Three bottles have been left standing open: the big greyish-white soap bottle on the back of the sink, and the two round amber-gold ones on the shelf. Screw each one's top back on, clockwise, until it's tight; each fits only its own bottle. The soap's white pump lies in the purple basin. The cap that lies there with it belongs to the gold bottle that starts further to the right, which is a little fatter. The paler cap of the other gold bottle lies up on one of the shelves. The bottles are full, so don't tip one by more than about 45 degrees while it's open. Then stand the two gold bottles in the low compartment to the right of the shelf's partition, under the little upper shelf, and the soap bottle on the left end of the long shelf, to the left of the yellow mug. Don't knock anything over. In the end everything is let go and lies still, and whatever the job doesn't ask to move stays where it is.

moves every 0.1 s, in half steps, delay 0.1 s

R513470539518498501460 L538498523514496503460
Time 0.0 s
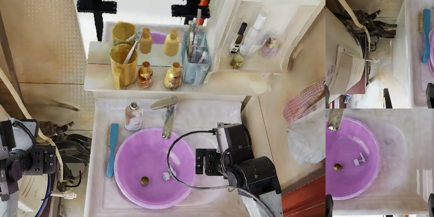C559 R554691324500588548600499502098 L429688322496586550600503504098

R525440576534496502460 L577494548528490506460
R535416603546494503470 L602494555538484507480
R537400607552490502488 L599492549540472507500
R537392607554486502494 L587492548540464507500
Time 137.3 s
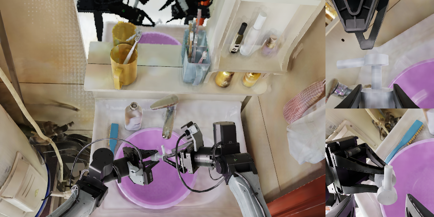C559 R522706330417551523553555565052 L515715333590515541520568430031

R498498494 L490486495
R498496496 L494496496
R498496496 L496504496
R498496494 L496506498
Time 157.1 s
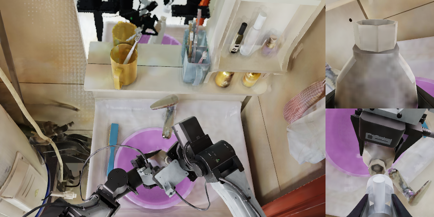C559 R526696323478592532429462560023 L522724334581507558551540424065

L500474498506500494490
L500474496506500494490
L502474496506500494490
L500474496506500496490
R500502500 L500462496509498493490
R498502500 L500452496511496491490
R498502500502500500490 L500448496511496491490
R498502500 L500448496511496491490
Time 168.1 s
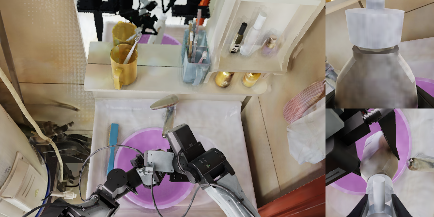C559 R523704325478590538506463592023 L521723335581505559552542425065

R498504500466626556490 L502484496
R496504500468626556490 L502486498
R496504500468626556490 L502486498
R496504498466626558490 L502484500
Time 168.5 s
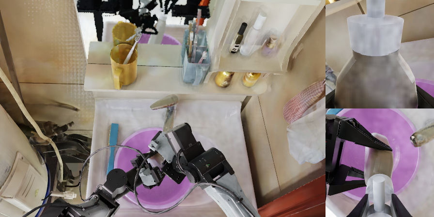C559 R523705326479590539567484573023 L522723334581505558551542425065

R494502498466628560490 L502484498
R494500498466630560490 L500484500
R494500498466632562490 L500484502
R494498498466632562490 L500482502
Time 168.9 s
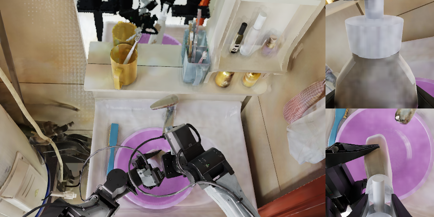C559 R523705326480590538597511522022 L522723334582505557550543425065

R494498500468634562490 L500482502
R500500500500500500490 L500482504502496494490
R500500500500500500490 L497480508502494496490
R498500500502490496490 L497480508502494496490
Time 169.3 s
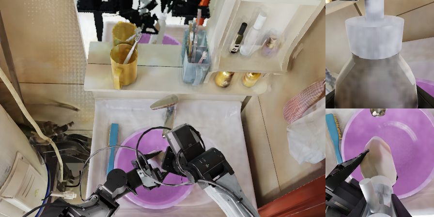C559 R524705326482591538595526483022 L522723333583505556549542424065

L500482504
L500482504
R498504498 L500482504
R498508500 L500482504
R498508500496512506490 L500482504
R498508500491524511490 L500480504
R498506498489538517490 L500480504504498496490
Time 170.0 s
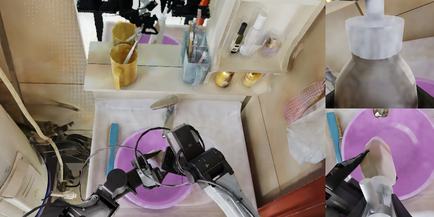C559 R524705326482590539595526483022 L522723334582506557550542424065

R498506498486548521490 L500480504504498496490
R500500500500500500490 L500480504504498496490
R500500500500500500490 L498478504504498494490
L498478506504496494490
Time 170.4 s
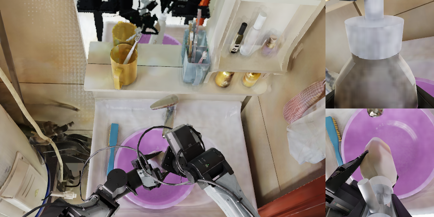C559 R524706326482591538593528477022 L522724333583506556549541423065

L498480506504496496490
L498480506504496496490
R504488498 L500490502504500498490
R506476496 L502502498502504500490
R506476498500500500525
R502478500502500502525 L498504502
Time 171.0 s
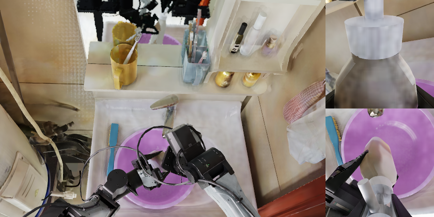C559 R525705325483591538593527477026 L522723333583505556549542424065

R500478502504500502516 L496508504
R498472502506500504500 L496516506498500506490
R500470502508500505500 L496516506498500506490
R498470504508500505500 L496516506
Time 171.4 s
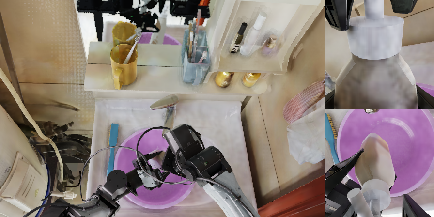C559 R525706325484592535594525476046 L523721332583503555549542424065

R500470504508500505500 L494516506
R500470504508500505500 L493516508496498506490
R502454498508500505500 L493516508496498504490
R505440490508500505500 L493516508
R513418487510500507500 L493516508
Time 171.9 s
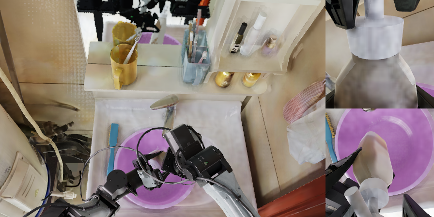C559 R526705324486593534594523475046 L523722332584503555549543424065

R519406485511500509500 L493516508496498504490
R535416484513498509500 L493516508496498506490
R549428487513498509500 L493514508
R559444486511496509500 L471494512492490497490
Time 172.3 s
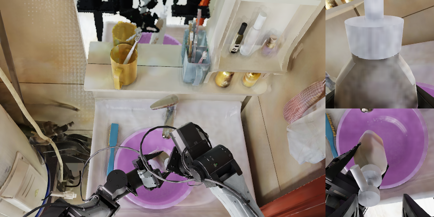C559 R530699321487593533594523474046 L523722332584504555548542423065

R555446486513494509500 L447472518491480491490
R545452485513492509500 L436462520489476489490
R533462486511490509500 L424462521483470487490
R525470486510490507500 L418476522477466486490
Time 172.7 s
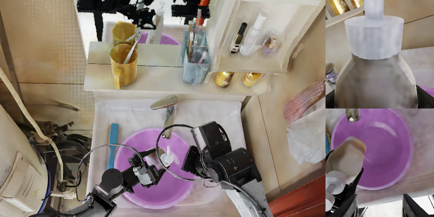C559 R540695321486592536593525472046 L517713334580500560556539426065

R517476485508490507500 L420488520477466486490
R509478485506490506500 L418484524477464486490
R505478486506492504500 L414482526475464484490
R501478486506494504500 L420484524477466486490
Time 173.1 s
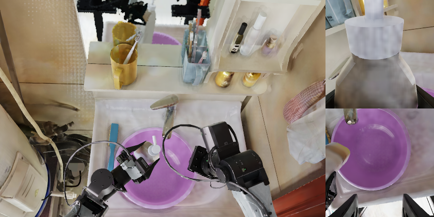C559 R542694321485592536593525474046 L507707336570501571568528432065

R501478488506494504500 L422474529481466485490
R501478488506494506500 L424468531481466485490
R501478488508494507500 L429462533485468485490
R501478490508494507500 L435436540493470485490
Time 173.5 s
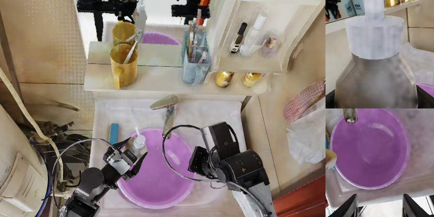C559 R542694320485592536593525474046 L498705338561505579577519439065

R503478490508496505500 L439422544497472488490
R503476490508496505500 L441424544497474488490
R503476490508496505500 L441424544497472490490
R501476490508496507500 L441426544497474490490
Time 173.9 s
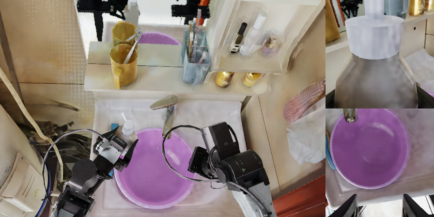C559 R542695320485592536593525474046 L490694344551505586585513448065

R501476490508496507500 L443428542499474492490
R501476490508496507500 L441424542499474490490
R501476490508496507500 L441424542497472492490
R501476490508496505500 L441430542497474492490
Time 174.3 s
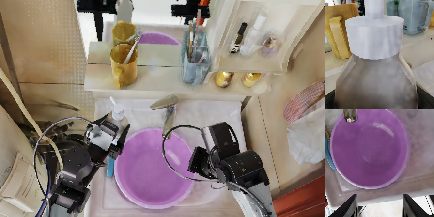C559 R542695320485592536593525474046 L483683349542505590590510457065

R503476490508496505500 L441432546497474492490
R503476490508496505500 L440440550495472492490
R501476490508496507500 L442450550493474491490
R501476490508496507500 L442450550493474491490
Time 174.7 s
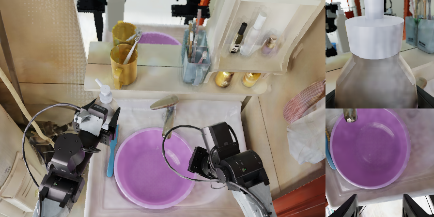C559 R542695320485592536593525474046 L476669354533503594594508467065

R501476490508496507500 L438446550493472491490
R501476490508496507500 L440446548492474493490
R503476490508496505500 L446452548494476494490
R501478492508496505500 L455464547494478494490
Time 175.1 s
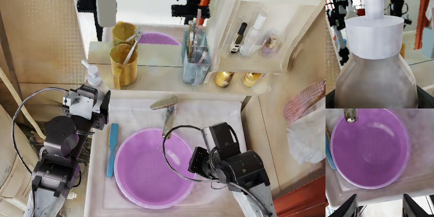C559 R542694320485592536593526475046 L469659360523505597597505477065

R500482494506496504500 L461478545494482494490
R500482494506496504500 L465492538492484495490
R500482494506496504500 L469500538492488495490
R500482494506496504500 L475502536494490498490
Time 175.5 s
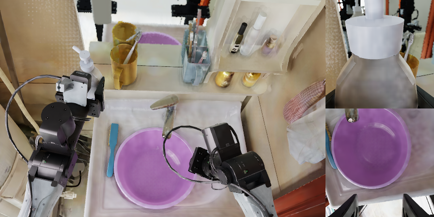C559 R542694320484592536593526475046 L465652365517505598598503483065

R502482494506498504500 L479504537494490498490
R500484494506498502500 L482508535494492498490
R500486496 L480510529494492498490
R500486496 L480510529494492498490
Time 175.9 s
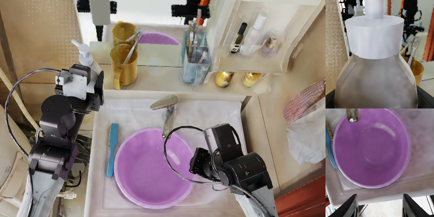C559 R542693319483591537593527476046 L465651368516505599599503483065

R500488496 L482508531494492498490
R500488496 L482508529494494498490
R500488496 L482512527494494498490
R498488496 L482514523494494498490
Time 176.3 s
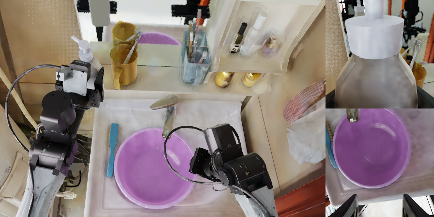C559 R542693319483591537593527476046 L465650370516505599599503484065

R500488496 L482514521494494498490
R500488498 L483514519494494498490
R498490498 L483514517494494498490
R498490500 L483514517494494498490
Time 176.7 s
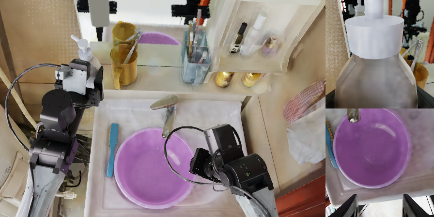C559 R542693319483591538593527476046 L464650370516505599599503484065

R500490498 L485514517494494498490
R498490498 L483514517494494498490
R498490498 L485514517494494498490
R498490500 L485514517494494498490
R498490498 L485514517494494498490
R498490498 L485516517494494498490
R498490498 L485514517494494498490
R498490498 L487514515494494498490
R498490500 L487510511496494498490
R500490500 L487506511
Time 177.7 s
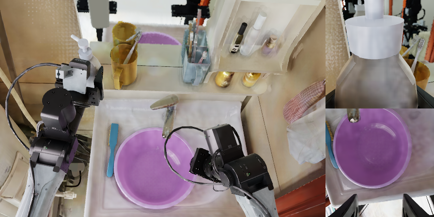C559 R542693319483591538593527476046 L464651371515506599599502485065

R500490500 L487508511
R500490500 L487508509
R500490500 L487508509
R500490500 L487508509
R500490500 L487508509
R500492500 L487508509
R500496500 L489506509
L491506507
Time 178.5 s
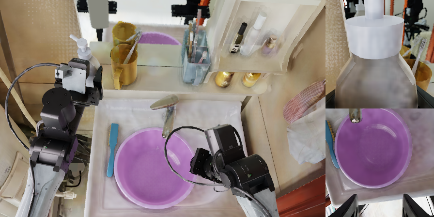C559 R542692319483591538593528477046 L463652371514506599599501486065

L496502504
hold
hold
L498500524
L501504546
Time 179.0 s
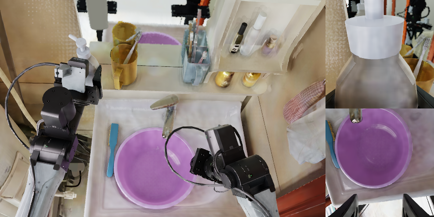C559 R542692319482591539593528477046 L463652373513507599599501487065

L502510562
L503516566
L503510566
L506502563
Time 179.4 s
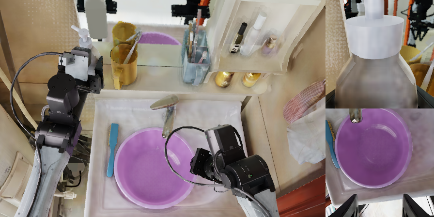C559 R542692319482591539593528477046 L462655383511509599599501488065

L504498552502504498490
L505502544
L506510528
L507516517
